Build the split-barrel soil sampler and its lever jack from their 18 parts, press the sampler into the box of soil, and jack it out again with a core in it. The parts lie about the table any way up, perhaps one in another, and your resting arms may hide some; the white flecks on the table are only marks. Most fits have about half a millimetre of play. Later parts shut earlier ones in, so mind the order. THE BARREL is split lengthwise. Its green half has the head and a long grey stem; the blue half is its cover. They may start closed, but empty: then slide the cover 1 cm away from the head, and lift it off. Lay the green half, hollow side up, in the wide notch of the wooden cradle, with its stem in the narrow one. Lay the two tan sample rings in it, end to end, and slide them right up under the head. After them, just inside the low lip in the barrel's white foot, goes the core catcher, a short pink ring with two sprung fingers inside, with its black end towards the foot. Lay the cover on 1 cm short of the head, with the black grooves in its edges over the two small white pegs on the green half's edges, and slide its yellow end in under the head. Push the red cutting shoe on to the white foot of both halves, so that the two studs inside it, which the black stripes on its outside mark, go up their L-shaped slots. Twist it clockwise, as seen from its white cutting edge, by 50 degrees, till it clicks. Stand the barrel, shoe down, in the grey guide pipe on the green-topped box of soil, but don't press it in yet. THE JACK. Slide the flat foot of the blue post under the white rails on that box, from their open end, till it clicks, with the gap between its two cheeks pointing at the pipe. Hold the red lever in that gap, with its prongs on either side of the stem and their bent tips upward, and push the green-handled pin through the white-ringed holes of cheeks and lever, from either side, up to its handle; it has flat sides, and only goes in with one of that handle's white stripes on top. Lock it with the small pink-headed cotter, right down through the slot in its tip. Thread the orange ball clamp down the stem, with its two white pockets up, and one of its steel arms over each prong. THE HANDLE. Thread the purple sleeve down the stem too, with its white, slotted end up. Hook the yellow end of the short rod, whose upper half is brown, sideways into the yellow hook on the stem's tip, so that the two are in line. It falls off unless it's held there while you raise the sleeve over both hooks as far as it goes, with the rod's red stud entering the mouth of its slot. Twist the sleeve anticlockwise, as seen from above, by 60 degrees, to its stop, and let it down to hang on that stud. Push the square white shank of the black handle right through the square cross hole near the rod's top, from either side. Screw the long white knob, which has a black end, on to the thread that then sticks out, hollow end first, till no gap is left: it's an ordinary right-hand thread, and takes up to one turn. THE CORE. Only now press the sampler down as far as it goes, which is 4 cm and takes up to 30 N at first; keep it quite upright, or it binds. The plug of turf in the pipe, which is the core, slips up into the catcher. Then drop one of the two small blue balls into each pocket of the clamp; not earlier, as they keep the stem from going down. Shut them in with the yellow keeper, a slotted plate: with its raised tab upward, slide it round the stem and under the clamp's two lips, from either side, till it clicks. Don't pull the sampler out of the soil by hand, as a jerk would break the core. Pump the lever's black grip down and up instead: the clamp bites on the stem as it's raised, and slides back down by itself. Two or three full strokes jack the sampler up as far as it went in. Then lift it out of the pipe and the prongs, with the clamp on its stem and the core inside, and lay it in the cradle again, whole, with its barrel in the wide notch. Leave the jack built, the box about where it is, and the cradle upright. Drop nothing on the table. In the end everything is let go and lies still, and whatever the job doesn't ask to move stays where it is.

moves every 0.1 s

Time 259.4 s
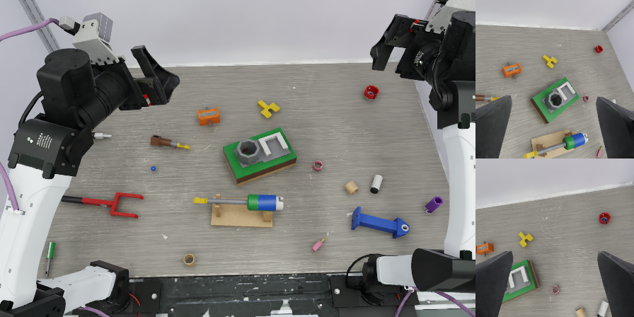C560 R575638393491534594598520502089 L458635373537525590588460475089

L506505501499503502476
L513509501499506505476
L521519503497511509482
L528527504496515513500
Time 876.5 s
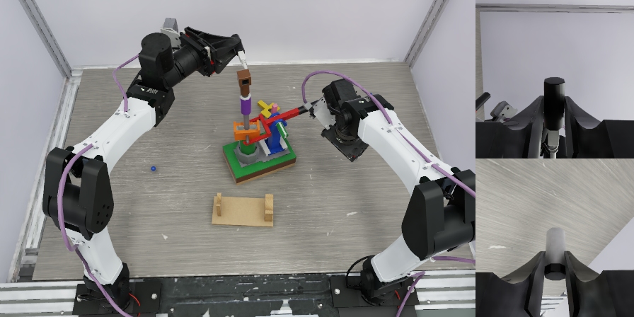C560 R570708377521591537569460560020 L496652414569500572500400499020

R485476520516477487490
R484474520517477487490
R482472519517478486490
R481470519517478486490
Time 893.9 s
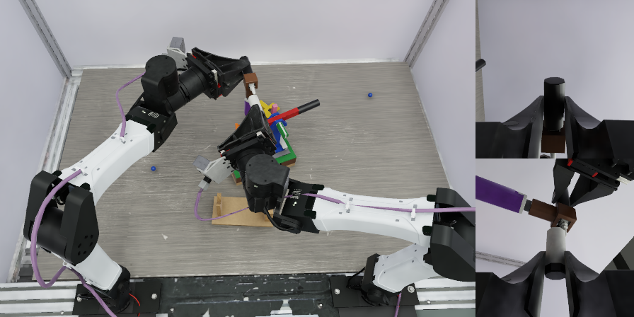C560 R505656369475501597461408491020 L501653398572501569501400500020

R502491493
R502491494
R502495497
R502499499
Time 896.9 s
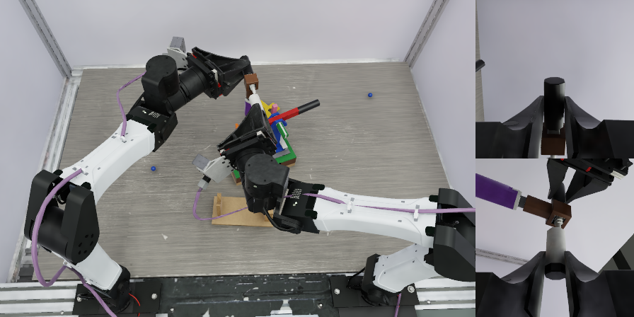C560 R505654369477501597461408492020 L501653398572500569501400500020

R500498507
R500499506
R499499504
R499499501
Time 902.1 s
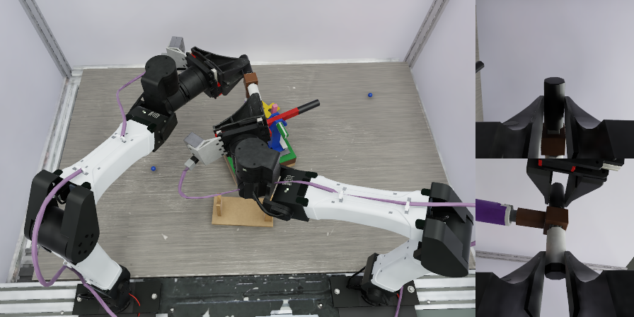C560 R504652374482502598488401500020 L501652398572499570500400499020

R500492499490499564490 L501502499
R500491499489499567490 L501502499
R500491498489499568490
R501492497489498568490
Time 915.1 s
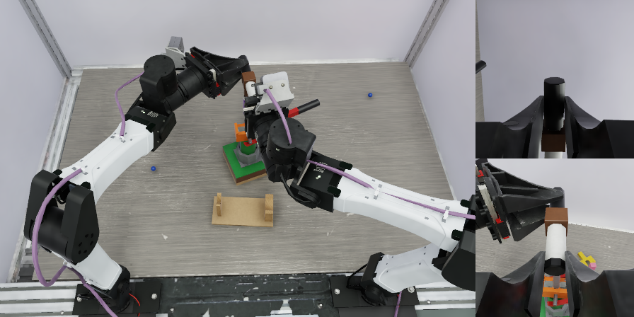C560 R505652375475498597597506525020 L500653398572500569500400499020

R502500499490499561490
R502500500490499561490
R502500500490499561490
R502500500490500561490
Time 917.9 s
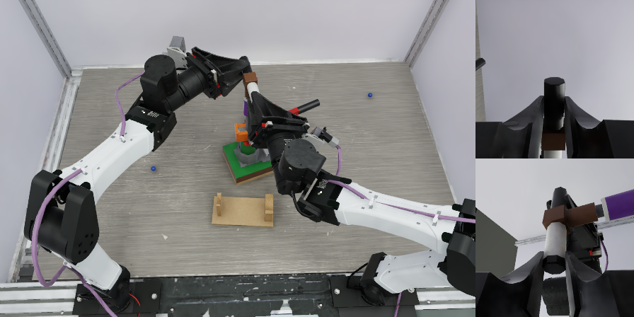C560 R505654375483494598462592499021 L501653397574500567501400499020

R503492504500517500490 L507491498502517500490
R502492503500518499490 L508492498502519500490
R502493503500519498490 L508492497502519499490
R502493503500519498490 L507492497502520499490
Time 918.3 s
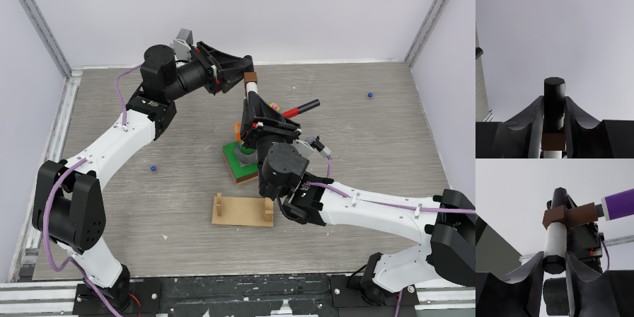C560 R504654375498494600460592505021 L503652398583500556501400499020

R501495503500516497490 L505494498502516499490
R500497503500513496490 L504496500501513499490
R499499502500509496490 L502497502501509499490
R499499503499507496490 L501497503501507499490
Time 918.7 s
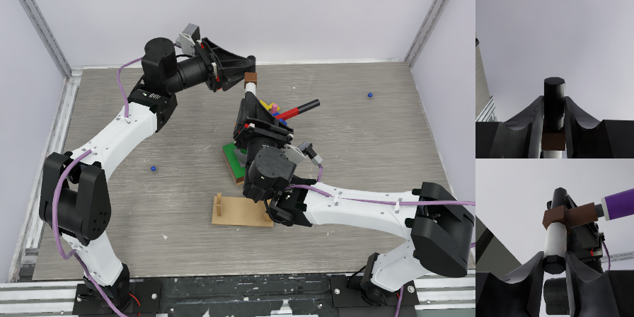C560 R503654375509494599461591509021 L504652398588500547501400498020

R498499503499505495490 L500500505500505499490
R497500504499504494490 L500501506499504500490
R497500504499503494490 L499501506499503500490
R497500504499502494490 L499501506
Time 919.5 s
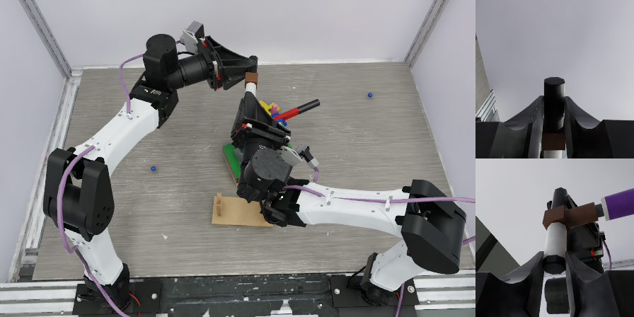C560 R502654375514494599461591511021 L505652398591500542501400498020

R497500503498500494490 L497501506
R497500502499499494490 L497501505
R497501501499499495490 L497501505
R498501501499499496490 L498501504
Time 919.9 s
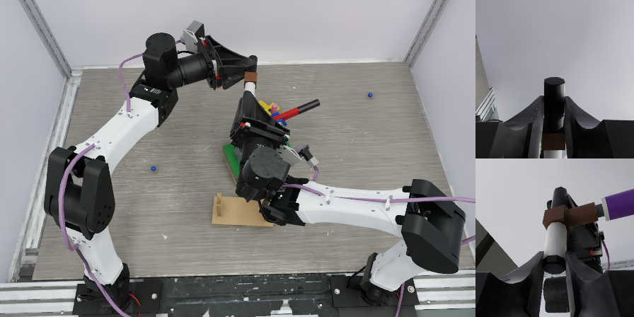C560 R502654375514494599462592511021 L505652398591500541501400499020

R498501501499499496490 L498501504
R498501500500499496490 L499500503
R499501500500499497490 L499500503
L500500502
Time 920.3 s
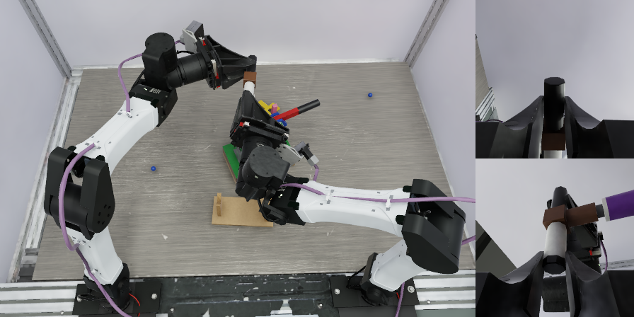C560 R502654375513494599464593510021 L505652398591500541501400499020

L500500502
L500500502
L500500502
L500500502
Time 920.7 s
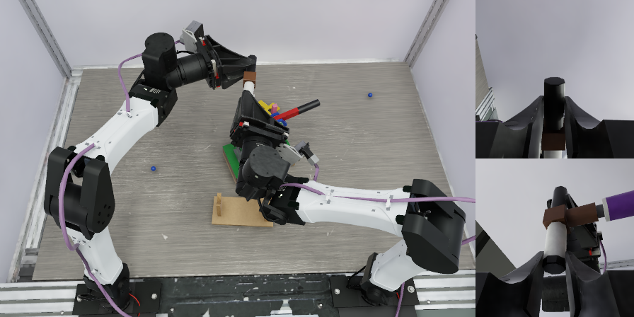C560 R501654375513494599465593510021 L505652398591500541501400499020

hold
hold
L500500502
hold
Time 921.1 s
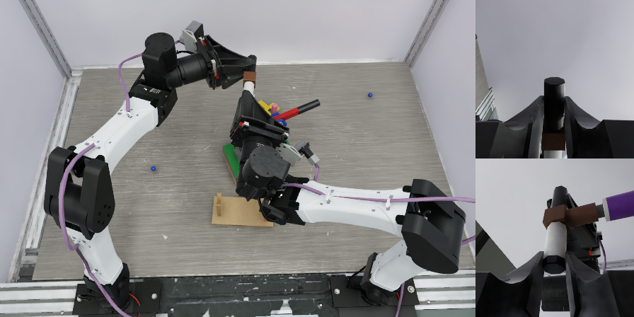C560 R501654375513494599466593510021 L505652398591500541501400499020

R500503500 L499503502
R499506500 L499505502
R499510500 L499509502
R499515500 L499514502
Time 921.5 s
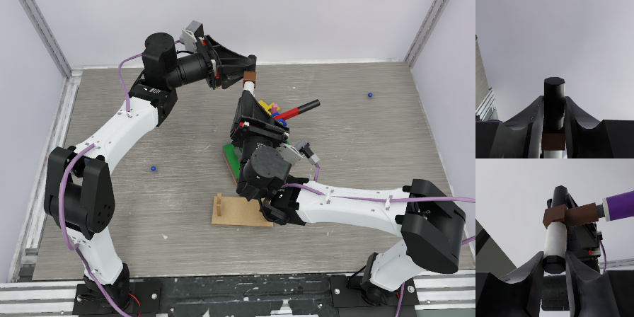C560 R502654375512493599466593511021 L505652398591500541501400499020

R500520501 L499519502
R500524501 L499524503
R500529501 L499529503
R500533502497502499490 L499534503
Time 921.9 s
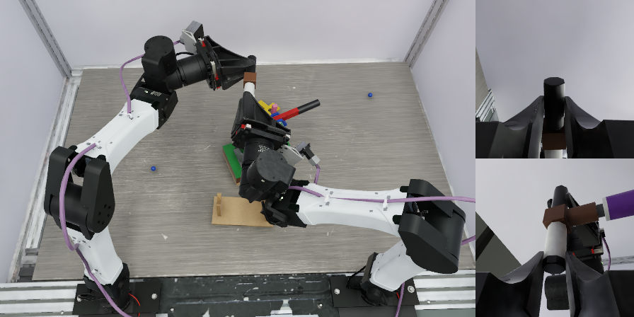C560 R502654375510491599463592513021 L505652398591497541498400496020

R499538503496503498490 L499539504498499502490
R500541503496504498490 L499543505497499503490
R500545504495504497490 L500548506496499504490
R500549504494505495490 L500552506495499505490
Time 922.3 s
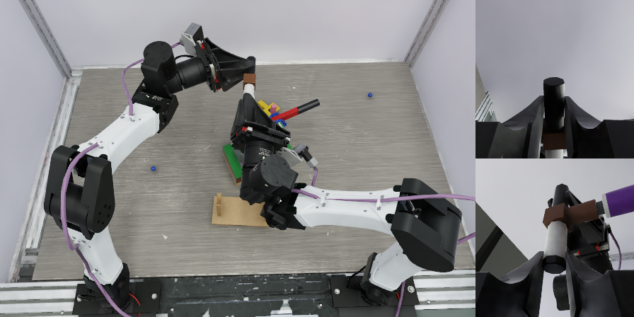C560 R501654374508488599457589515022 L504653397591492541495400494020

R500548504493505493490 L500553506495499506490
R500550505492506492490 L501555507494499507490
R501544504493506492490 L500546506496499506490
R501527502495504496490 L498527503500498504490
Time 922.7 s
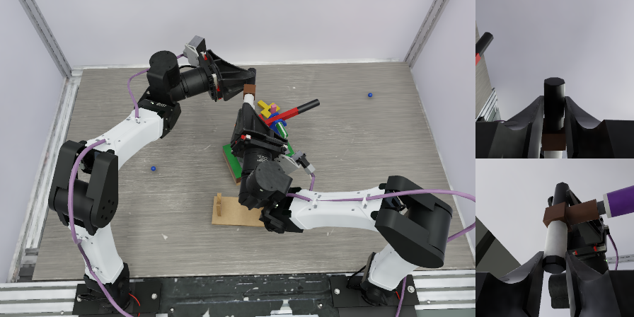C560 R501663375510490599460591513022 L505662398591497540497400499020

R501527501495504495490 L498527502500498504490
R501531501495504495490 L498530502500498504490
R501531501495504495490 L498531502500498504490
R501530501495504495490 L498531503499499504490
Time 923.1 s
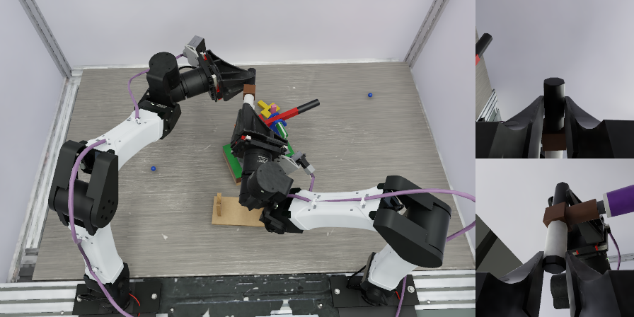C560 R501663375509489599459590513022 L505662398591496541496400497020

R501530501494505494490 L499531503499499504490
R502530501494505494490 L499531503498499505490
R502530501494505494490 L499531503498499505490
R501530501494505494490 L499531503498499505490
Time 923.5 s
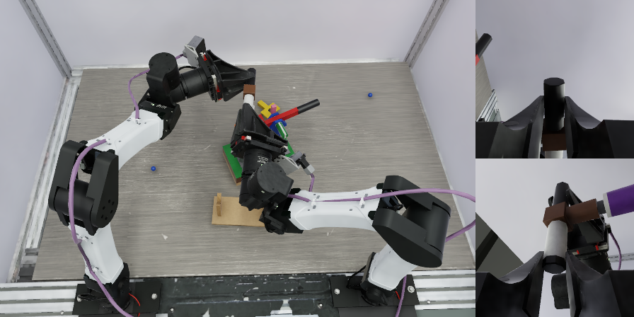C560 R501663375509489599459590514022 L505662398591495541496400497020

R501530501494505494490 L499531503498499505490
R501530502494505494490 L499531503498499505490
R501530501494505494490 L499531503498499505490
R501530501494505493490 L499530503498499505490
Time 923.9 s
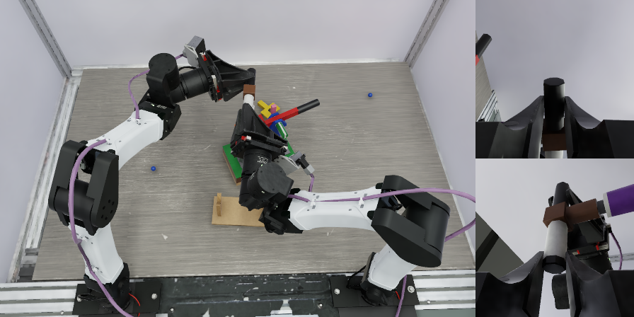C560 R501663375509489599458590514022 L505662398591495541496400497020

R502530502494505493490 L499530503498499505490
R501530502494505493490 L499530503498499505490
R501530502494505493490 L499530503498499505490
R502530502493505493490 L499530503498499505490
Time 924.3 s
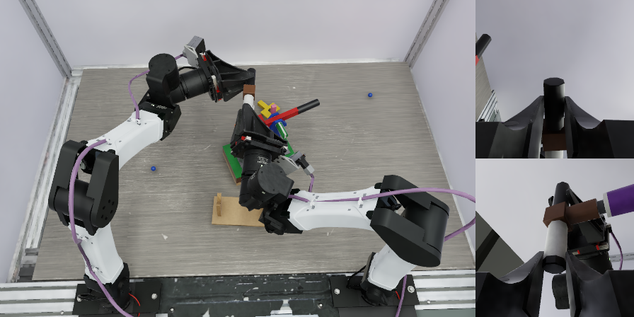C560 R501663375509489599458590514022 L505662398591494541495400497020

R500500500500500500490 L500500500500500500490
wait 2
R500502500
R501502501496503496490 L499501502499499503490
R502501502492506493490 L499500503498499506490
R503500502492506493490 L499500503498499506490
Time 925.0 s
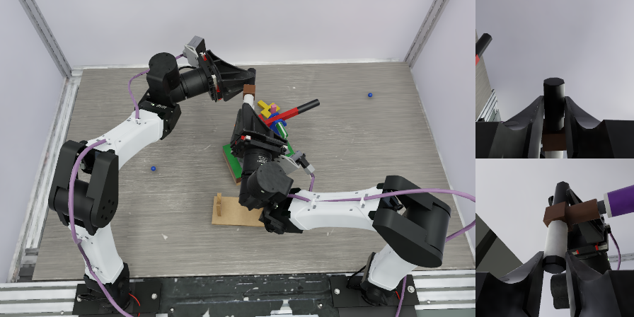C560 R501663375510490599461591513022 L505662398591496541497400498020

R503501502494506494490 L498500502498499505490
R503502500496504496490 L498499501500499503490
R503501500497504498490 L498499500
R503501500497504498490 L497499500
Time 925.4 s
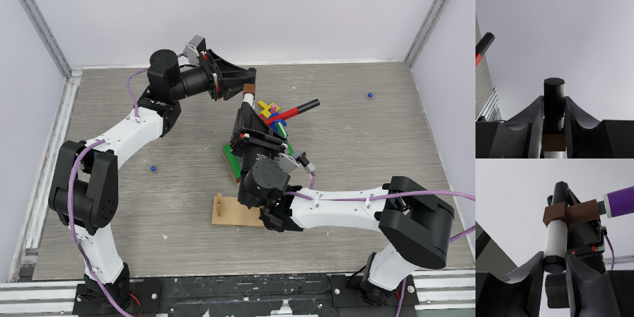C560 R501663376510492599463592511022 L505662399591498540498400500020

R503501500497504498490 L497499500
R503501499498504498490 L498499500
R503501499498503499490 L498499500
R504501499499503499490 L498499499
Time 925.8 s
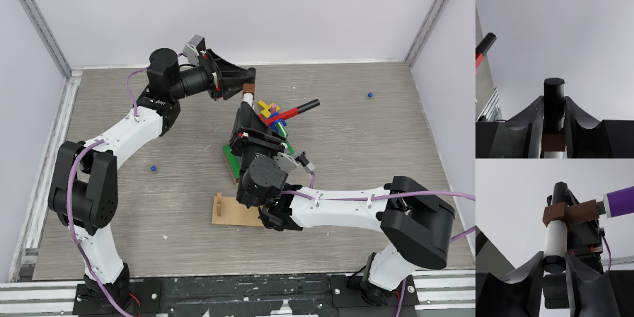C560 R501663376511493599464593510022 L505662399591500541500400500020

R503501499 L498499500
R504501499 L499499500
R504501500
R504500500
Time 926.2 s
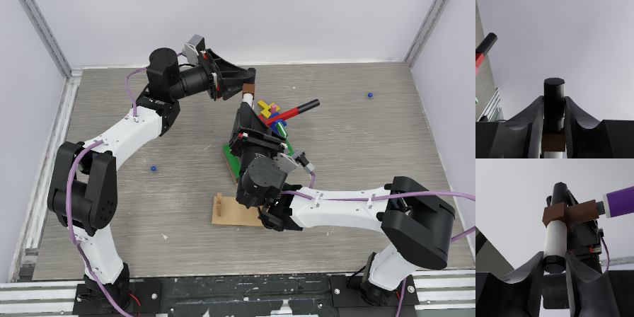C560 R501663376511493599465593510021 L504662399591500541500400500020

R504500500500502500532 L499499500501499500534
R503501500500502500532 L499499500501499500534
R502500500500501500527 L500498499500500499529
R497496500502497504500 L506492489501506497500
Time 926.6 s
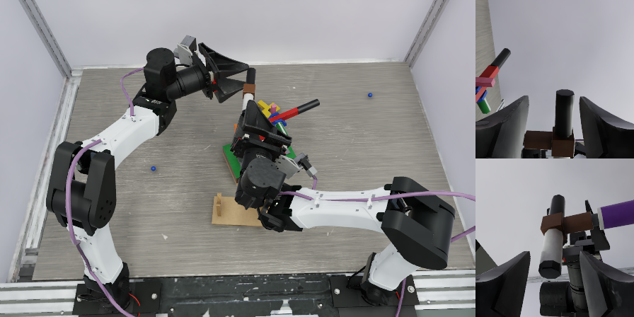C560 R503665375517496598470595510052 L501665403587504549504400501052

R494495501502495504500 L511488483502509496500
R494495501503495504500 L510488483502509496500
R494495501503495504500 L508489485502508497500
R495495500502496504500 L507490488502506497500
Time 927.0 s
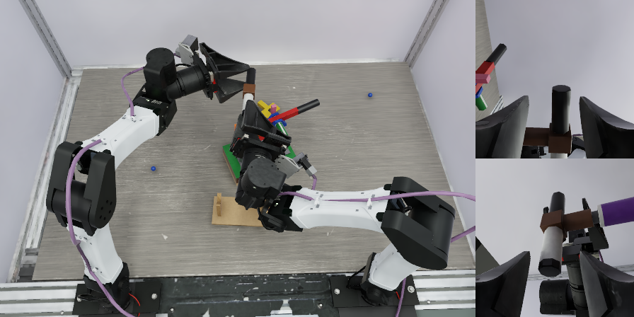C560 R502665375515495599469594510052 L502664401589502546502400500052

R497496501502497504500 L505493491502504498500
R498497501501498503500 L503495495
R500497501 L500497499
L499499501
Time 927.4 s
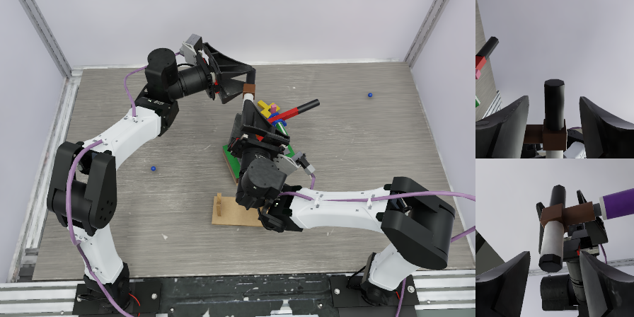C560 R501664375512494599465593510052 L503662399591500542500400499052

L498500502
L499500502
L499500502
L499500502
L499500502
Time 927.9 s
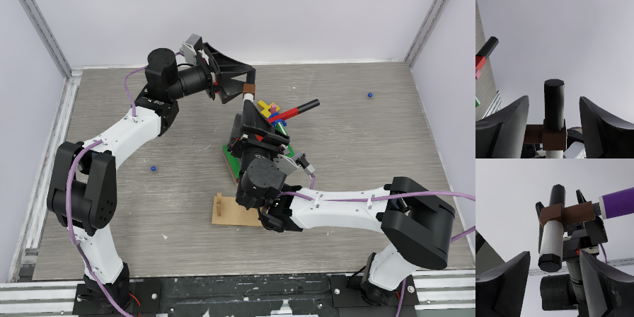C560 R501664375512494599466593510052 L503662399591500542500400499052

R501499500
R502498500
R502498500
R502498500
R503499495500502501500 L495500498
R504500491 L490501496499501500500
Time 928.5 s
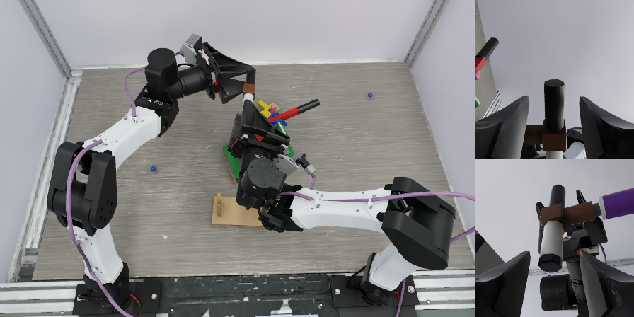C560 R501664375512494599466593510052 L503663400590500543500400499052

R505502484500503500500 L482503498498499501500
R505503478 L474503500497497501500
R507499467500500497500 L467504511493492502485
R511493461501498495500 L464506520489488503485
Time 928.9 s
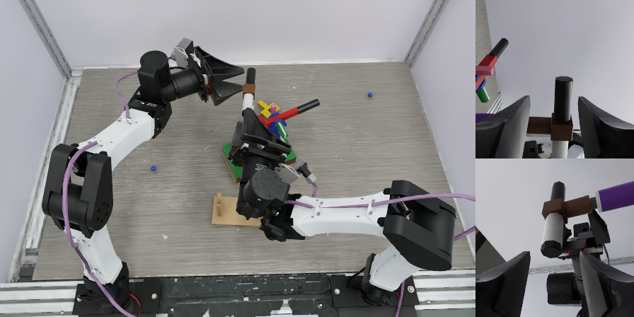C560 R502665369512494599467594510052 L497665401588503547502400503044

R512491470501499496500 L474506516490490503488
R520484475503498494485 L479510515488490503500
R526482481503497490485 L482511514488490503500
R528482479504495486489 L481510515488490503500
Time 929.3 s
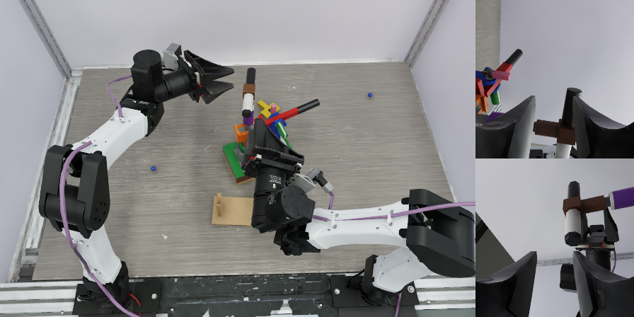C560 R509660361510491599470595511038 L492670405583512554504401515038

R530478484505495482500 L475514519486487504500
R526480490506494477500 L472518521484485505500
R515487502505496471500 L469522521482483506500
R506490511504498467500 L468524520481483506500
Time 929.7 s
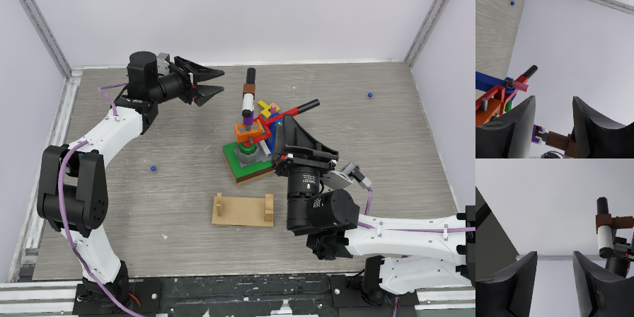C560 R522650358507485599479596516038 L485678410575525561506405531038

R495497522503500464500 L467526517480483507500
R487503527501500463500 L467527515479483507500
R484504532499500464500 L466529512479483508500
R484506536498501465500 L465531510479483508500
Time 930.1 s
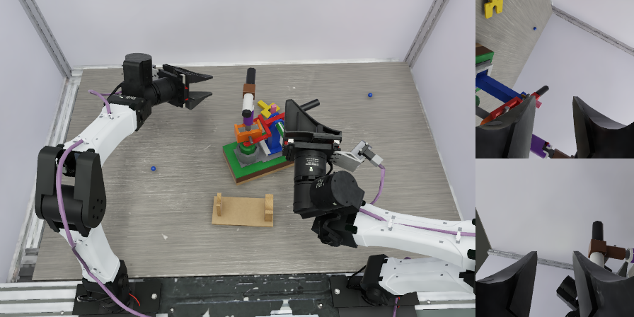C560 R523648365507481598504598518038 L477686412564540565507412547038

R484511541496501465500 L464534506478483508500
R485515544494501466500 L463536504478483509500
R489517546493501467500 L462536500477483509500
R492517547492501469500 L461537497477484510500
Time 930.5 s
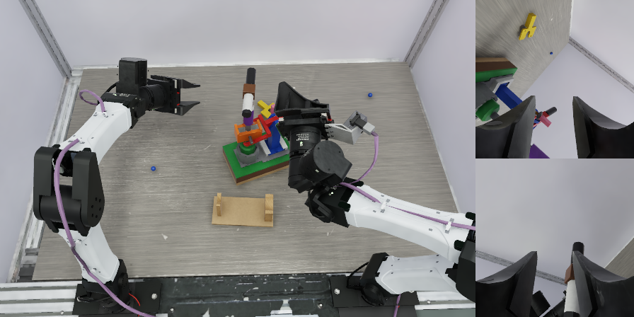C560 R522650377507483598532594514038 L468695412550557565506423564038

R492516534493499476500 L471528498482488507500
R496517533492499478500 L471529495482488507500
R499518534491499478500 L470530493481488507500
R501514532493500481500 L474527493483490506500
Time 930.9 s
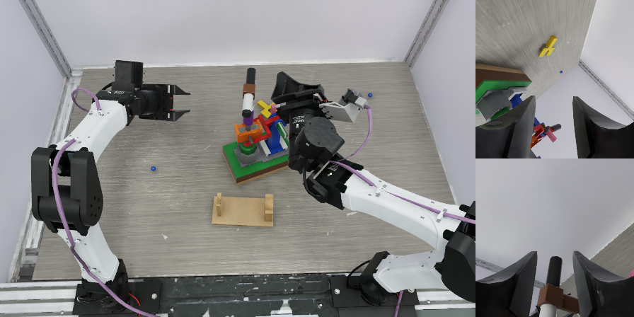C560 R524653389507488599552585506038 L460702410538572559504435576038

R505518535491500481500 L471528491482489507500
R507521535490500480500 L470530488481489508500
R507518533491500483500 L473528489483490507500
R512519534490500483500 L471529486482490507500
